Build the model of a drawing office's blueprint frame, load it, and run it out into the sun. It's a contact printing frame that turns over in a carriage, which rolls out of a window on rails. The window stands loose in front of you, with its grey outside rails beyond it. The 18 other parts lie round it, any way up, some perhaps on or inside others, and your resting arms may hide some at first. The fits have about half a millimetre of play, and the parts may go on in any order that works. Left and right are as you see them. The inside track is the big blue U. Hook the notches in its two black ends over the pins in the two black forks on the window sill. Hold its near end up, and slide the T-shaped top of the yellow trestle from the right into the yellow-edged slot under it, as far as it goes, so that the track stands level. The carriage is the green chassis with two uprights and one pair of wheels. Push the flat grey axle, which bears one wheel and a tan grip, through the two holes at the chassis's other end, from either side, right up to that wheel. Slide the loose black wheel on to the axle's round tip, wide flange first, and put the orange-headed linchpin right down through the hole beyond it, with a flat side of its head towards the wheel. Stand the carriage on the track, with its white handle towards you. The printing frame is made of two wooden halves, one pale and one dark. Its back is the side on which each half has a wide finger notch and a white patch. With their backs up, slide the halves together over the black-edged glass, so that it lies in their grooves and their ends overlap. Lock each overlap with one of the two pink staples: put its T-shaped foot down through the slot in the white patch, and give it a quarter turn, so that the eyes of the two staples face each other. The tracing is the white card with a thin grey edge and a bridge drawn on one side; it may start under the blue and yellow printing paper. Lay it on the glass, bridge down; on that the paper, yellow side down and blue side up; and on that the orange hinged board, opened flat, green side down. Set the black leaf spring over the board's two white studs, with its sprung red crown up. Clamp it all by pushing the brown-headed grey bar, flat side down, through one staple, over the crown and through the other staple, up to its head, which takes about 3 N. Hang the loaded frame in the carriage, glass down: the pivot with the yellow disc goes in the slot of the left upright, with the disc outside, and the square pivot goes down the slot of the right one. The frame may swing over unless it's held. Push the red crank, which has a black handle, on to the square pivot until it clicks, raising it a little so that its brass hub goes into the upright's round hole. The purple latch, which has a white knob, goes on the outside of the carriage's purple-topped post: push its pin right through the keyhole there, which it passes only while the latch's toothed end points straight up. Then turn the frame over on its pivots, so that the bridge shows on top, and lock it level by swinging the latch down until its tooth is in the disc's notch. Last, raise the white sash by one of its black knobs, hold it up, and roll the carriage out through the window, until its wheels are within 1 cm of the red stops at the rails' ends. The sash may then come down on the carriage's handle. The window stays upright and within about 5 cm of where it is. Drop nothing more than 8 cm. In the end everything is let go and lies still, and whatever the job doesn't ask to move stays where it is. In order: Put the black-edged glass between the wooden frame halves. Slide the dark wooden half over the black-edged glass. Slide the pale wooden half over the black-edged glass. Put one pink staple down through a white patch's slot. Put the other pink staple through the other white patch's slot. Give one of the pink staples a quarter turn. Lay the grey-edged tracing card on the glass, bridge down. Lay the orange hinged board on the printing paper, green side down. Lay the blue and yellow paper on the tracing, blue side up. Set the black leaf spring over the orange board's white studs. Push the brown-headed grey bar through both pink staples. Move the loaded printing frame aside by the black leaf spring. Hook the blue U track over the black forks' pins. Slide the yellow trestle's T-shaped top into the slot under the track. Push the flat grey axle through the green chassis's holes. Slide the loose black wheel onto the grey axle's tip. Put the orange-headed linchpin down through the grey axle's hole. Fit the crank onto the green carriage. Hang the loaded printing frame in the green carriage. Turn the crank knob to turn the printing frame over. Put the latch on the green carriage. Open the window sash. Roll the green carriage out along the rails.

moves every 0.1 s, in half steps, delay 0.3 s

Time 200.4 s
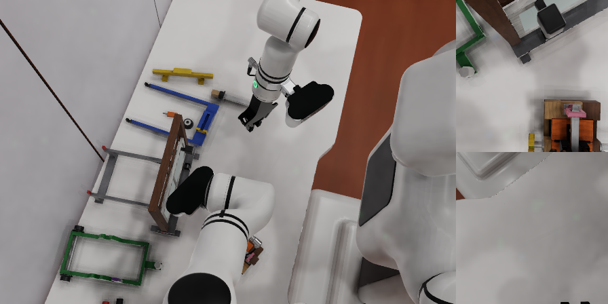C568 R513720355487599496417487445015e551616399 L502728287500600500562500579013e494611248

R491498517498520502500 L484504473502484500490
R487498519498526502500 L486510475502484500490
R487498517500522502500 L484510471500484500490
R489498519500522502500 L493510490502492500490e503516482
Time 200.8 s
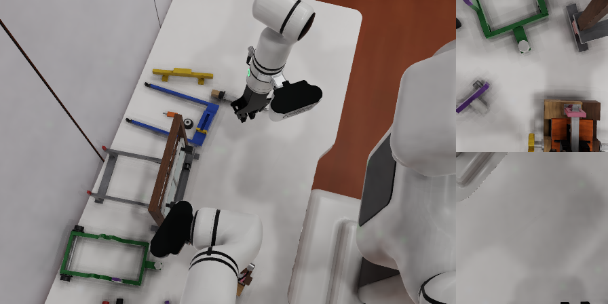C568 R511719359485599497408485463015e552617400 L499729278500600500547500588013e494611239

R487498519500524502500 L496512502
R487498519500524502500e498492500 L498514504
R491498509500512502500 L498508504
R494498506500508502500 L498502504
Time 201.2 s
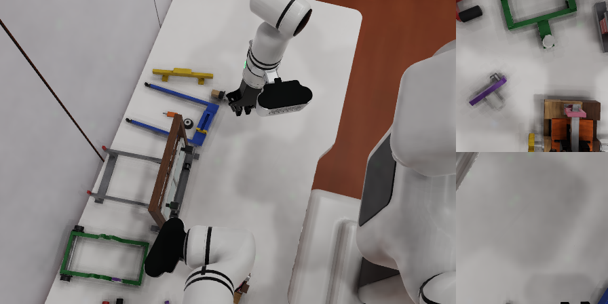C568 R508719363484599500403484481015e553617401 L497732274500600500541500591013e494612235

R494500508498512500500 L500500504
R491498511500514500500 L500500504
R491498511500516502500 L498500504
R491498509500514502500 L498498504
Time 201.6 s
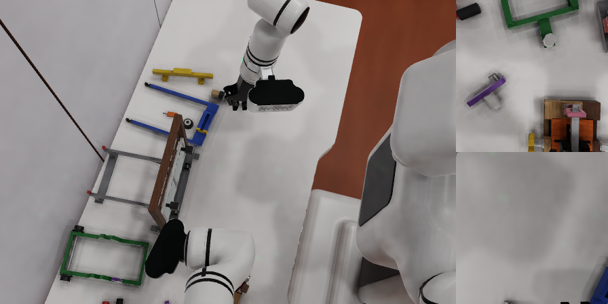C568 R507719365483599501402483490015e553616401 L497733274500600500541500591013e494613235

R494500506500508502500 L500498504
L500500504
L500500504
R500500496 L498500504
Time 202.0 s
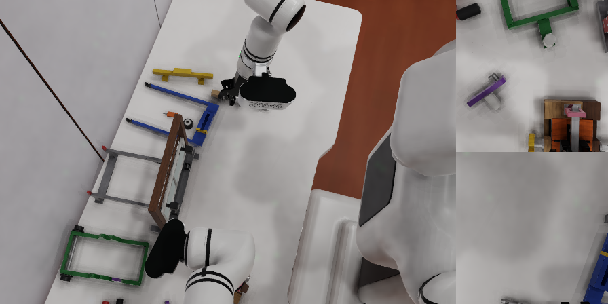C568 R506718368483598503402483500015e553616401 L497733274500600500541500591013e494613235

L498498504
L500498504
L500500504
L500500504
L498498504
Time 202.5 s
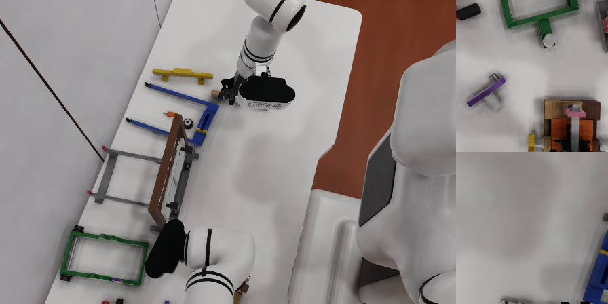C568 R506718367482598503402482500015e553617401 L497733274500600500541500591013e494613235

L498498504
L500500504
L500500504
L500498504
R494502502496516498500 L500500502500500500514
R488504505494532498500 L500500500500500500507
R488506507494536498500 L502476502506500500505
R490506505492536496500 L502454502510500503500
R488506505492536498500 L497456514524500505500
R488506507494536498500 L499468520536500508500
R490506505494536498500 L505478514538498506500
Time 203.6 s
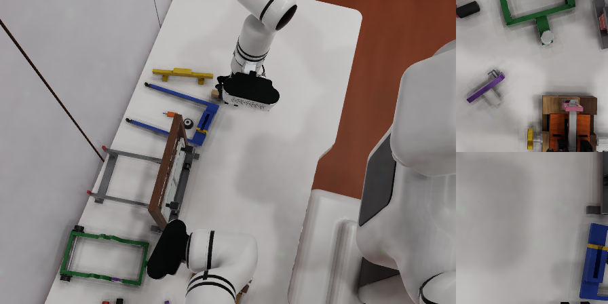C568 R503719368484599502404484525015e552618400 L499728274500600503541497591019e495611230

R490504505494538498500 L503478516538500506500
R488504505492536500500 L503478518538500506500
R488506505492536500500e494496498 L507478516538500506500
R490506507494538500500e494496496 L509478515538502504500
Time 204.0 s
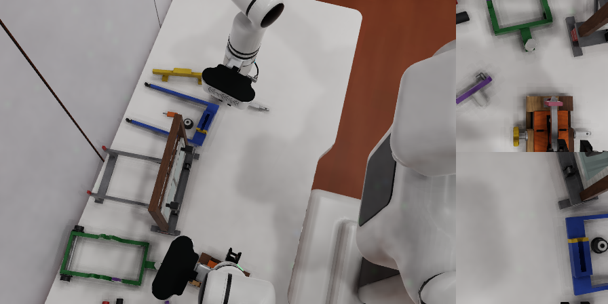C568 R500720370486599501415487551015e551620399 L500723278496596529543476587019e500609215

R486502507494536502500 L509480515538502504500
R484504507494534504500 L507478514538502504500
R486506507494536502500 L509478517538504502500
R486506507494536502500 L509476517538506502500
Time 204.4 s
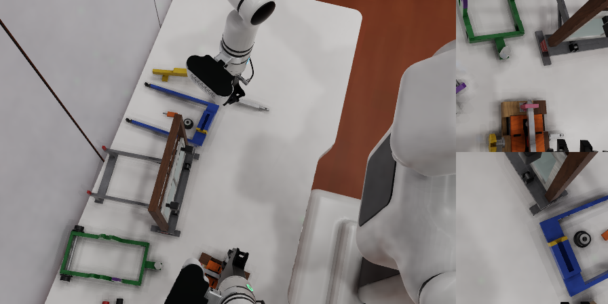C568 R497721371485599500432490573015e551620398 L502719283494584554546454576019e508611201

R486506507494536504500 L509472521538508502500
R488506507496536504500 L514470525538510498500
R488506507496536504500 L516468527538510496500
R486506507496536504500 L518466531538512494500
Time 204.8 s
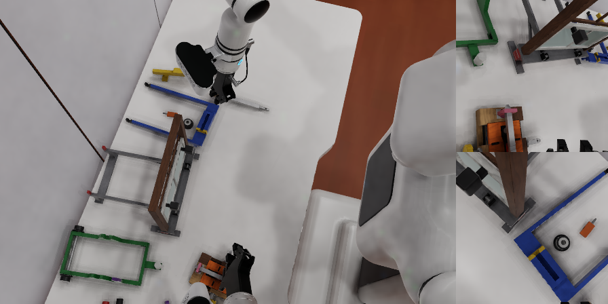C568 R494722372483599500455493589015e551622397 L505714286496566575550437559019e513615196

R485506509496536506500 L522466531537514492500
R486504507496536506500e496498498 L524464534535514488500e499550520
R488506507496536506500e494496496 L524460536533514484500e498552526
R483502509498534506500 L526460534529514480500
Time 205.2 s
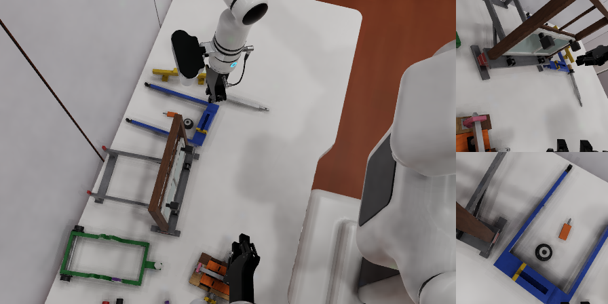C568 R491723374480598502481495598015e551624397 L508709290504545589550422537019e512622198

R483502511498534506500 L526460534526514474500
R486504507498536506500 L526460536522512471500
R487506509500536506500 L526462536520510469500
R494504506500520502500 L515476521511506483500
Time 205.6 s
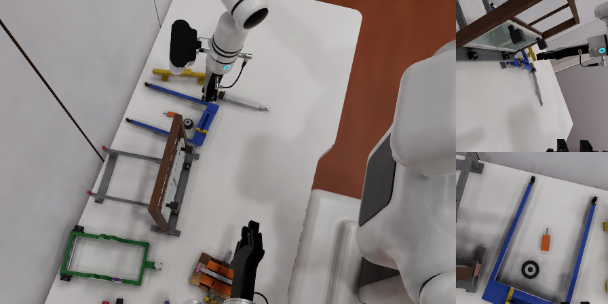C568 R488724375476597504508498600015e550625396 L513701296518525595539409516019e511631204

R494504504500516502500 L511480519509504485500
R492502505500522504500 L509478519507502478500
R492504505500520504500 L511476521507502480500
R494502504500512502500 L505484512505502488500
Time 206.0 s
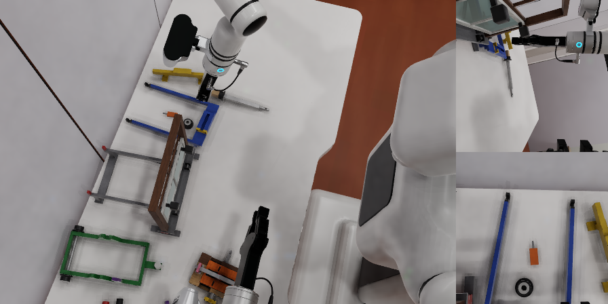C568 R485725376474596508528499596015e550626394 L517696300526512596523403506019e510636209

L501488508505500490500
L503488510503500488500
L503488510503500488500
L503488510505498490500
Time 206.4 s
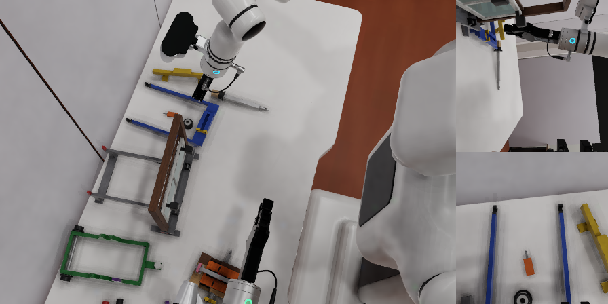C568 R484725376473596510537501593015e549627393 L519693303528506596512401503019e510638212

L503488510505498490500
L503488510503500488500
L500492506502500494500
L496496504
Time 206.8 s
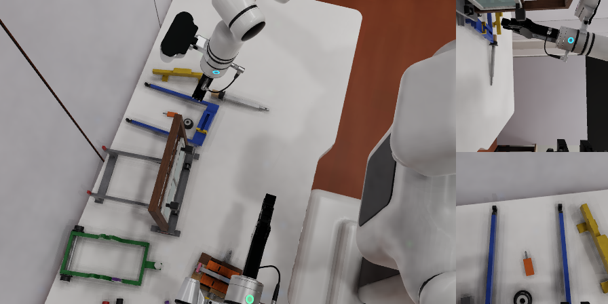C568 R484725376473596510537500593014e549627393 L521691305529502596503400501019e510640213

L496498502
L496498502
L496498502
L496498502
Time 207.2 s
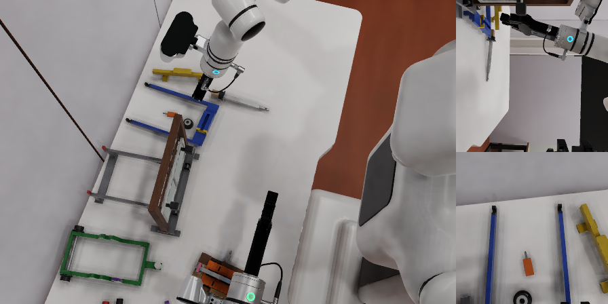C568 R484725377474596510537500593014e549627393 L521690306529500596500400500019e510640214

L496498502
L496498502
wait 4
R486516505
R473528510
R474530502
R484516495
R488514495
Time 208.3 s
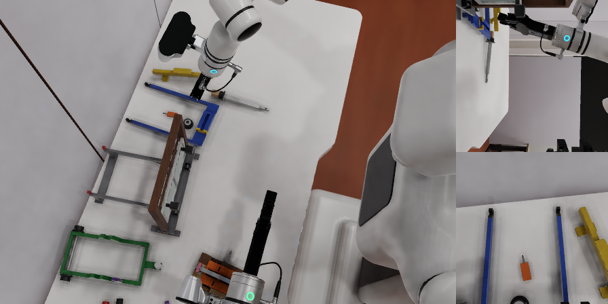C568 R482728379474596512538499593014e548628391 L521690306529500596501400500019e510640214

R488518499
R490518497
R492514496
R494512496
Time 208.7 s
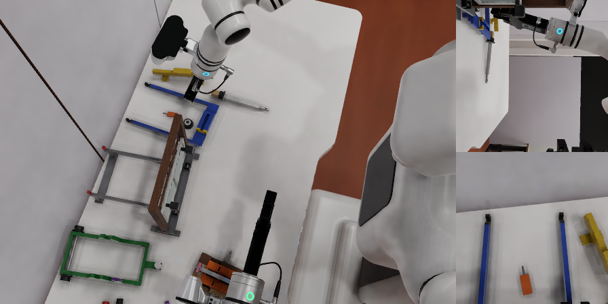C568 R479732380474596511538499593014e546631388 L521690306529500596501400500019e510640214

R496512498
R494514496
R494514498
R496510494
